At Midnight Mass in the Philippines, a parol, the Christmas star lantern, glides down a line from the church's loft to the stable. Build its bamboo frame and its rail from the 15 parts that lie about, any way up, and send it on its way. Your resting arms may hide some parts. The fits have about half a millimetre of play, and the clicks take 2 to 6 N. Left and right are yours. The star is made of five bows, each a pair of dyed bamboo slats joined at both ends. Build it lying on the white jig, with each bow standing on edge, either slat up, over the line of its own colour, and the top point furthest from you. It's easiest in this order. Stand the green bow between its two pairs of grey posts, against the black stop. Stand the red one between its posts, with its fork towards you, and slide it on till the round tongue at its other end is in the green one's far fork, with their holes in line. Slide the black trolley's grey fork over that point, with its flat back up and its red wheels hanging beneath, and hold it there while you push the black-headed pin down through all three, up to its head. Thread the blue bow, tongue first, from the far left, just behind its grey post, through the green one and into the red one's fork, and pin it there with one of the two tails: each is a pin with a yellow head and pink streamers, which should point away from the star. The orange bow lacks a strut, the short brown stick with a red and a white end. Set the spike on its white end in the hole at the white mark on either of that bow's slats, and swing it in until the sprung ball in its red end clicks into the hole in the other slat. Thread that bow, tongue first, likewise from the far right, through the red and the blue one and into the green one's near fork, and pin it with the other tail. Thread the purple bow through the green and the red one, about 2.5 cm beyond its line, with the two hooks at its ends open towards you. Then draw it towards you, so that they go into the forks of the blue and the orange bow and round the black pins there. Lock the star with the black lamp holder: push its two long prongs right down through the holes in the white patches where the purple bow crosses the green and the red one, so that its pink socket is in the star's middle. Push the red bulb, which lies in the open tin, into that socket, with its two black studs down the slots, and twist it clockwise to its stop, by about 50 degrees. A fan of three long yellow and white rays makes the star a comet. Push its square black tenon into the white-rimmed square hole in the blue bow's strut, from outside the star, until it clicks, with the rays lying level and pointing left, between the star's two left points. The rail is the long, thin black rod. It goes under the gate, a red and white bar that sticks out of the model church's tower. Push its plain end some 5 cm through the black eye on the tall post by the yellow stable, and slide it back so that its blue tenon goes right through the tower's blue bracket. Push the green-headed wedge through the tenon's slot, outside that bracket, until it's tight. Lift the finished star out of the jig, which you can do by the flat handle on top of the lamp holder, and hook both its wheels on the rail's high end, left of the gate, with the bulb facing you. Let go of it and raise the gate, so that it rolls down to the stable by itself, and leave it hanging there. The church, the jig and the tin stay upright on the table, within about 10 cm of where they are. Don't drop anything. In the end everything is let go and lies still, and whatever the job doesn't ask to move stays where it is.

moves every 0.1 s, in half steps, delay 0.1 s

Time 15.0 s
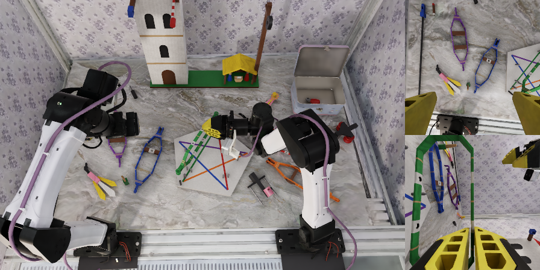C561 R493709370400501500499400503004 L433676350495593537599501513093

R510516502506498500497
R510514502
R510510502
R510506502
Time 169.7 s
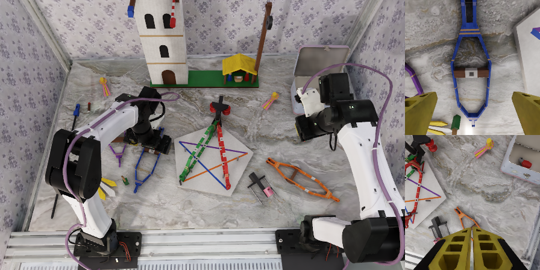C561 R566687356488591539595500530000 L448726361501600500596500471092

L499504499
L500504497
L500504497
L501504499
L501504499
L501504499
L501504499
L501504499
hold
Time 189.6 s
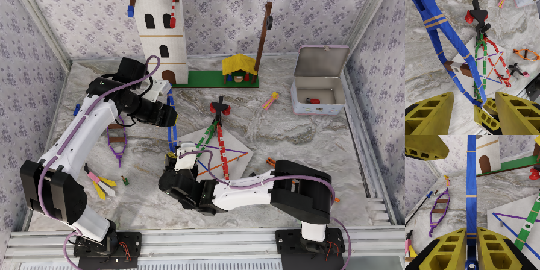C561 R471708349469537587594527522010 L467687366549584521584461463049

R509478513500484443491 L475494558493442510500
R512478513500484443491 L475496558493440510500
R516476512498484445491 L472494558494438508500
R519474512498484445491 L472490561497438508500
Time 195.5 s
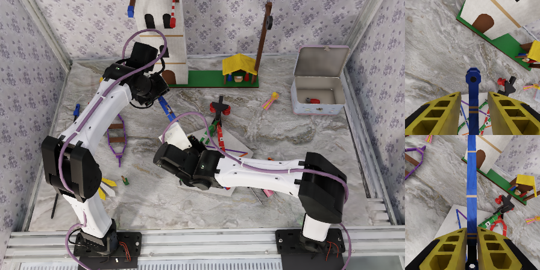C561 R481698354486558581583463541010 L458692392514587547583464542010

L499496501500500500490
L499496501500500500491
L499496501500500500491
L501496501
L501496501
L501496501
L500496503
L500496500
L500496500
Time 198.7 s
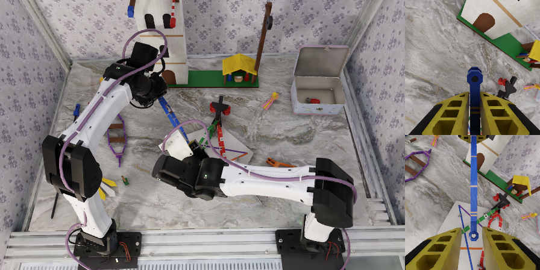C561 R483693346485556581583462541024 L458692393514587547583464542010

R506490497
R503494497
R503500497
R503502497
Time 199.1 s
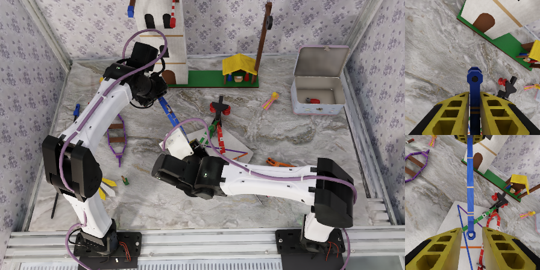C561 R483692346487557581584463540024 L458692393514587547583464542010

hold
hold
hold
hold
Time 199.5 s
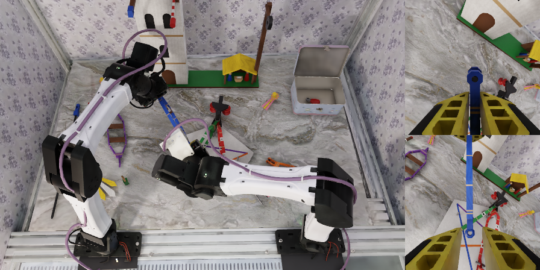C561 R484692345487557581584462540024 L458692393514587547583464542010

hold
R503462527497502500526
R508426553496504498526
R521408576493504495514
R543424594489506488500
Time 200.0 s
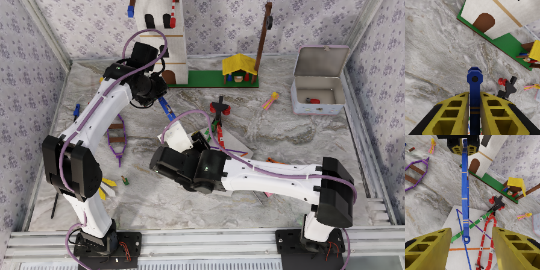C561 R483678351486555583587468536050 L458692393514587547583464542010

R553490587483504478500
R546538577480500475500
R535574571477498472500
R530588568476498476500
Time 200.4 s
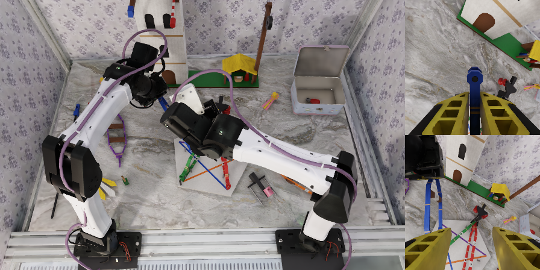C561 R493672365495558581589465530050 L458692393514587547583464542010

R530584568478498482500
R533578568481500488500
R519564548486496491500
R518570549485496492500
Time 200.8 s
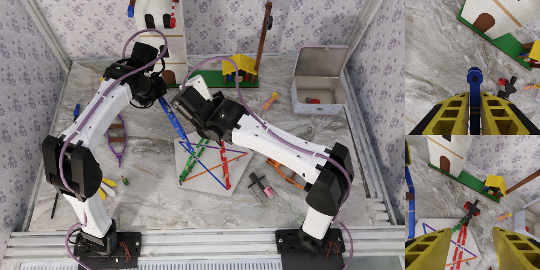C561 R501679375503563577588462528050 L458692393514587547583464542010

R520576552485496492500
R531582566485500495500
R522574553487500495500
R522572550487498498500
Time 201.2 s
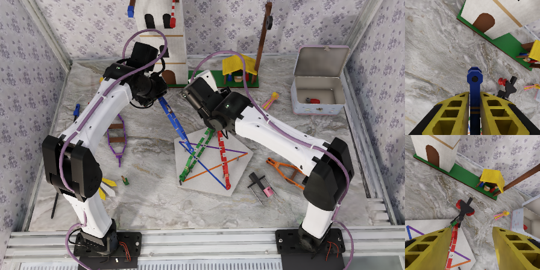C561 R507684383508567574588461526050 L458692393514587547583464542010

R523572552487496498500
R537578561487498498500
R529572552487498498500
R531572548487498498500
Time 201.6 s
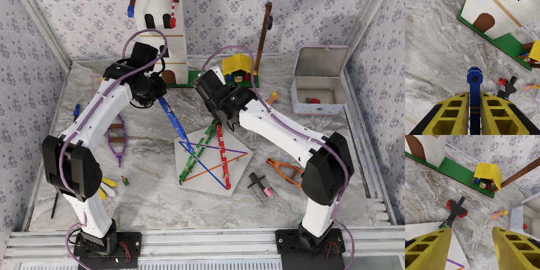C561 R515690389512569571589461524050 L458692393514587547583464542010

R531572548489496500500
R544578554487498501500
R536572545489498500500
R535572544487498501500
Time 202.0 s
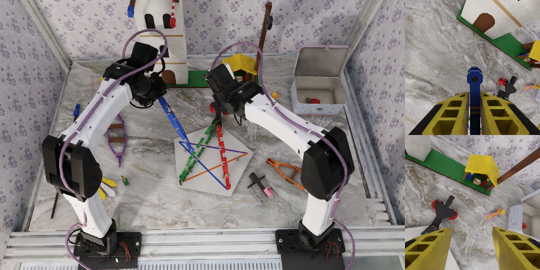C561 R523695396515572568589461522050 L458692393514587547583464542010

R536572543489496502500
R549578547489498502500
R542570540490498501500
R542572537489496502500
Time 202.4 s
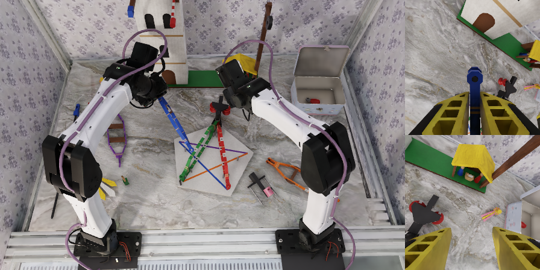C561 R531700401518574565590461519050 L458692393514587547583464542010

R541572536490496504500
R553578540487496504500
R545570534489496502500
R545570532490496504500
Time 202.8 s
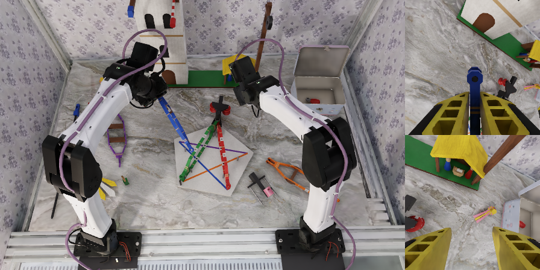C561 R540705405520576562591462517050 L458692393514587547583464542010

R545572529491496505500
R554576529491496505500
R548570526490496504500
R540566523491494505500
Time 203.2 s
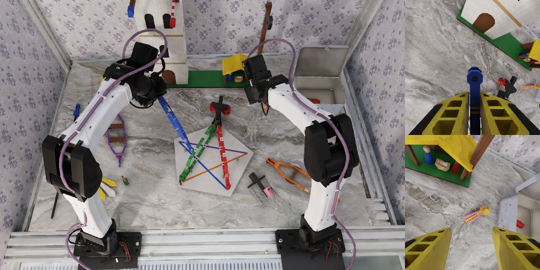C561 R550710408522578559592463515050 L458692393514587547583464542010

R528558518494492505500
R526558517494494505500
R526558514494494505500
R522556515494494505500
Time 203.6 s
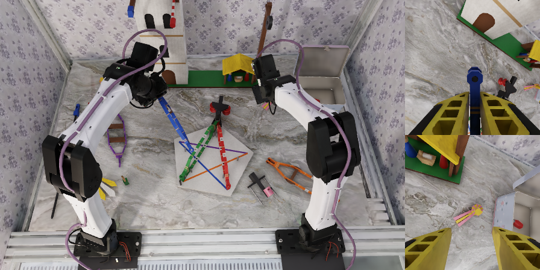C561 R555712410522579558592464514050 L458692393514587547583464542010

R516554512494492505500
R514552512493492504500
R512552510493492504500
R514552509493494504500
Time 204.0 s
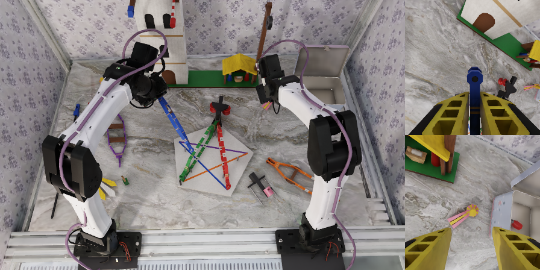C561 R558714411522579557592465514050 L458692393514587547583464542010

R515550511494494505500
R509546510496494504500
R504542510497492506500
R498542507496492504500
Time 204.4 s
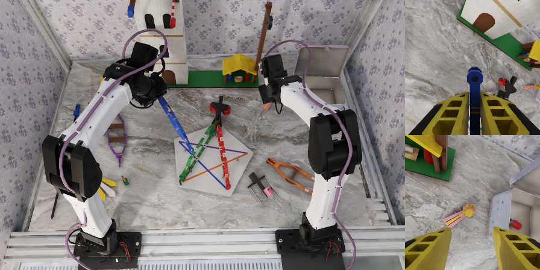C561 R560715411522580556593465513050 L458692393514587547583464542010

R497542506496492504500
R498544504496492504500
R498542504496492504500
R500538503496494504500
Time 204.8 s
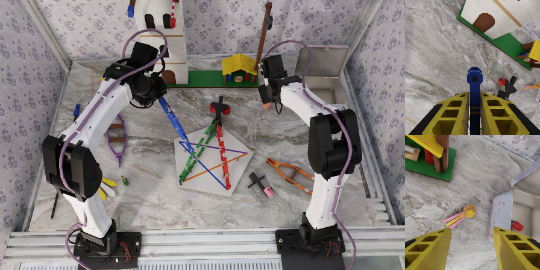C561 R559718411521580556593466515050 L458692393514587547583464542010

R501522504
R498504504
R498496504
hold
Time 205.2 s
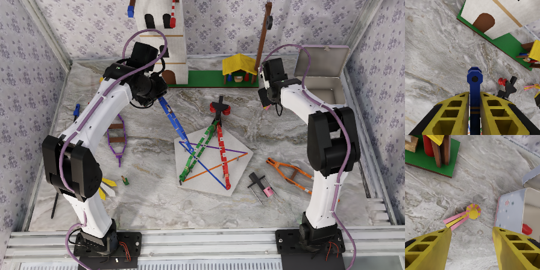C561 R559721412518581556593467517050 L458692393514587547583464542010

hold
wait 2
R505512512501498499500
R506520521
R507524526503498500500
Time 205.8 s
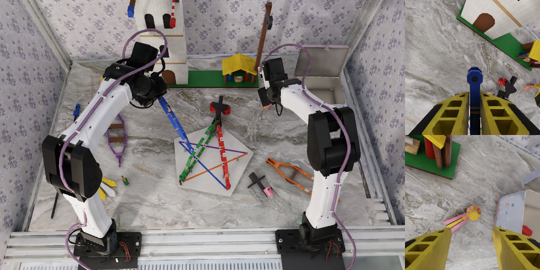C561 R560721413518581556593467517050 L458692393514587547583464542010

R506528524
R503520527
R502512526
R499506523
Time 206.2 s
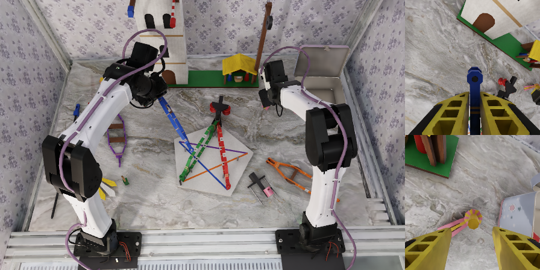C561 R561727415518581555593467518050 L458692393514587547583464542010

R501504521
R501502521
R502504523503500500500
R503508521
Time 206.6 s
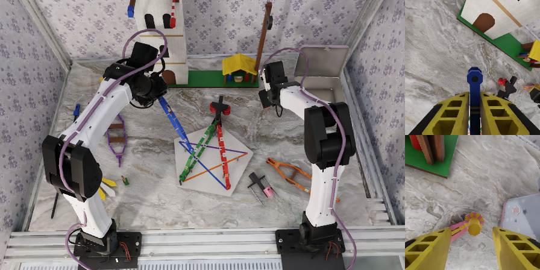C561 R562729416518581555593467518050 L458692393514587547583464542010

R502502520
R499492520
R498484521
R496484520
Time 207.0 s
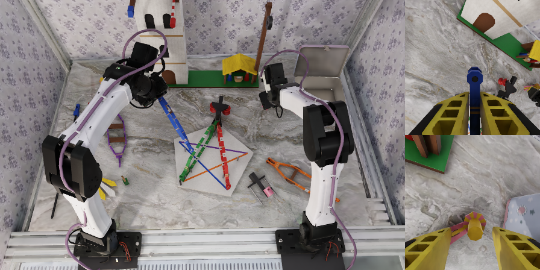C561 R562731416519582554593467518050 L458692393514587547583464542010

R496486517
R500494508
hold
hold
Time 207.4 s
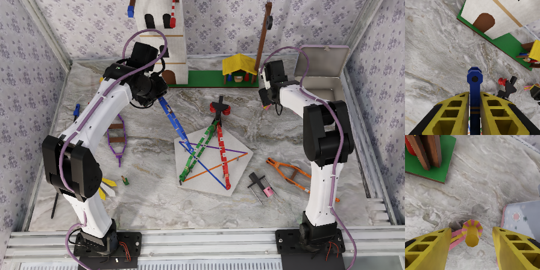C561 R562729418518581556593467518050 L458692393514587547583464542010

hold
hold
hold
R500500500500500500460
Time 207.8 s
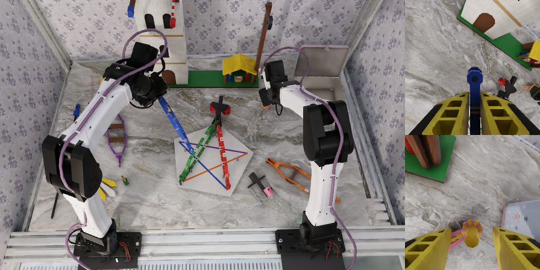C561 R562729418518581556593467518050 L458692393514587547583464542010

R500500500500500500460
R500500500499500499469
R499500499500500500486
R499500499500500500487
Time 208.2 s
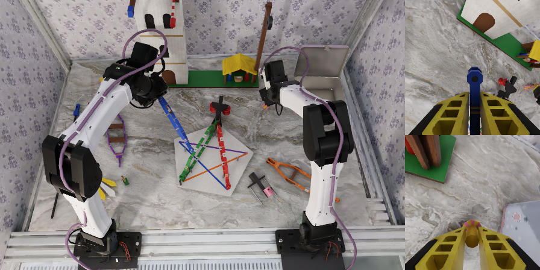C561 R562729419518581557593467518014 L458692393514587547583464542010

R500502497499502499487
hold
hold
hold
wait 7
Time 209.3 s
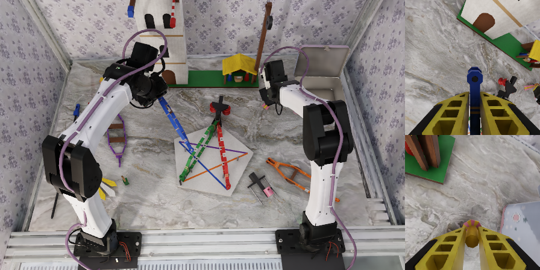C561 R562729419519580557593466517014 L458692393514587547583464542010

hold
hold
hold
R496472496499498501490 L489518518493494504491
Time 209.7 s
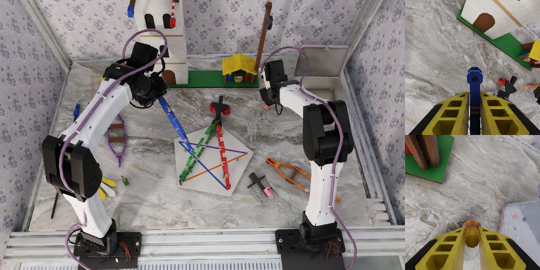C561 R562729419519580556592466517014 L458692393514587547583464542010

R493442493 L476538536483488511491
R492432494 L474546540480486510491
R473430476498488504490 L466564542475482515491
R452430457497480506490 L456576529470480517491
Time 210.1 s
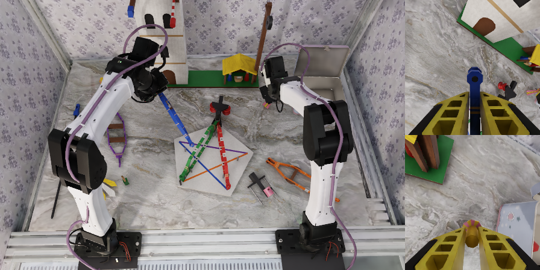C561 R562726418520582554592466518014 L457695398511590543583468546010

R430424442495472507490 L455572531469480520491
R437430452498474507490 L461558522477482516491
R437442444495472507490 L457562515475482517491
R443456433491470505490 L453568511472480517491
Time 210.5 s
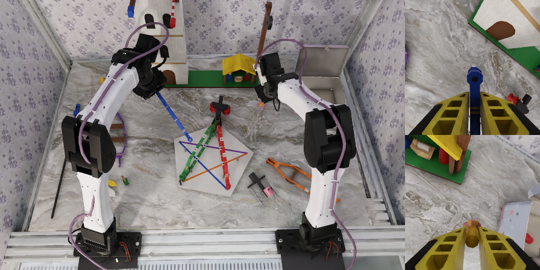C561 R554718413513583554591468527014 L453702402504594534582477553010

R437458419488466505490 L450576519469478520491
R446460433491470505490 L456570511472482517491
R445456431491468505490 L456574500472482517491
R448458426491468505490 L458574490472482517491
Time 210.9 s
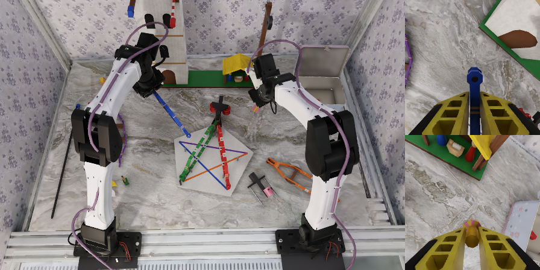C561 R546714406506586551588471538014 L448709407498596526579486559010

R443458411488464505490 L458580495474482519491
R452462424491470505490 L463570496477484516491
R455462422493468507490 L474566486481486515491
R458466416490468507490 L484554480484490512491
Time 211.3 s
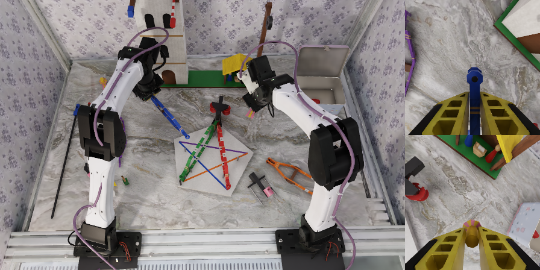C561 R539710398500588548583473549014 L446716407493598519577493564010

R453466402487464507490 L493556474487490512491
R459468420490468507490 L492552480488492511491
R463468415490468507490 L497544481493492510491
R466472409490468507490 L506532489498494507491
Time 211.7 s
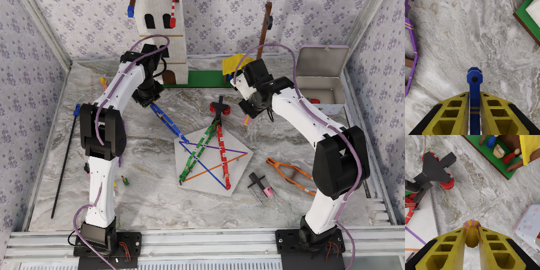C561 R534706388493589544577477559014 L444722403491599513575499566010

R462470394487464507490 L511532485501494507491
R467472411490468507490 L510518491503496506491
R471472410490468507490 L512506495505496506491
R476476403490466507490 L511498500507496505491
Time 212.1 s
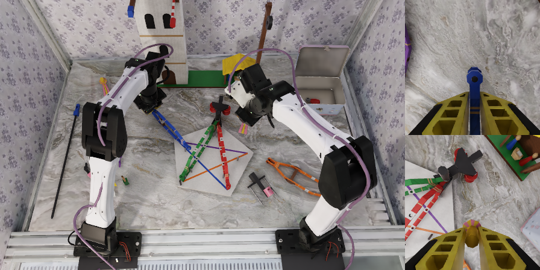C561 R529702378487591540570480568014 L446728401490599510575501566010

R474476388487462507490 L512500492505494506491
R477476407490468507490 L509500492505494506491
R480476407488468508490 L504500496504496507491
R484482400487468507490 L500496500504496507491
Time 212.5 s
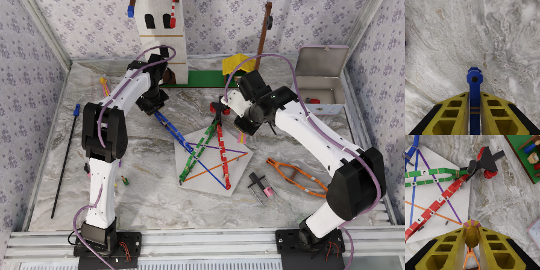C561 R525699368482592534562484577014 L448729399490599511575500566010

R485482383484462506490 L497494503504496507491
R489482402487468507490 L497494503503496506491
R490484400487468507490 L496494501503496506491
R493490395487466507490 L499494501503496506491
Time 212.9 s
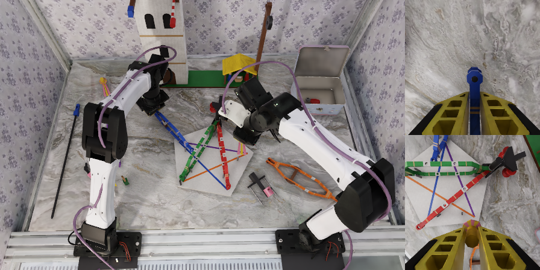C561 R523696357477593528552488584014 L448728400489599512575501566010

R492494379484460506490 L499494501
R484508379484456506490 L500496500
R476524389486454508490 L500496503
R473538403487456507490 L500496503
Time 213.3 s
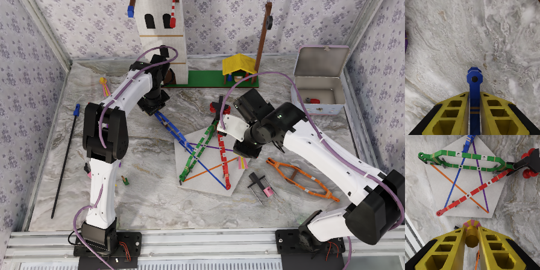C561 R520697343473594519537492593014 L448728400487598512574502567010

R475542420490462507490 L500496503
R473530441494468511490 L500496503
R471520456498472513490 L501496504
R472514466501476516490 L501496504
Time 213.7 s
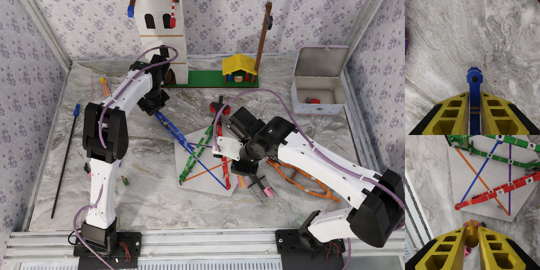C561 R518705333474596508525498597014 L448728400486598512574502567010

R473512471501478516490 L501496504
R477510472499480514490
R480506475501482513490
R480506475501482513490
